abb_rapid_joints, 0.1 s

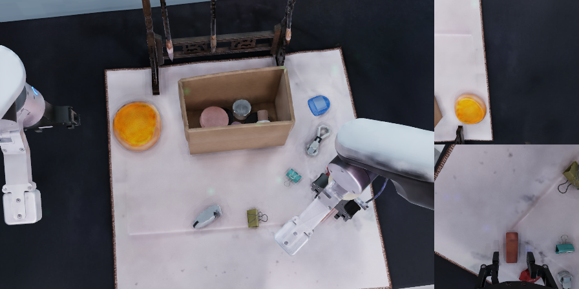R joints 99 35 -128 -94 13 12 55, 401 -167 44, 0 -1 -100, 75 66 0, 41. L joints -107 50 113 -82 24 -50 -56, 513 297 198, 22 0 -97, -5 100 -1, 44. Camera 170 48 999, 35 -1 -94, -4 -100 0
T_ROB_R: MoveAbsJ [98.6,34.9,-127.6,-93.5,13.3,12.4,55.3], vmax, fine, tool0;
T_ROB_R: g_MoveTo 41.0;
T_ROB_L: MoveAbsJ [-107.2,49.6,113.3,-82.3,24.1,-49.8,-56.1], vmax, fine, tool0;
T_ROB_L: g_MoveTo 43.9;

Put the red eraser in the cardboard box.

T_ROB_R: MoveAbsJ [97.2,34.2,-127.9,-92.3,12.9,12.1,54.3], vmax, fine, tool0;
T_ROB_R: g_MoveTo 40.6;
T_ROB_L: g_MoveTo 43.7;
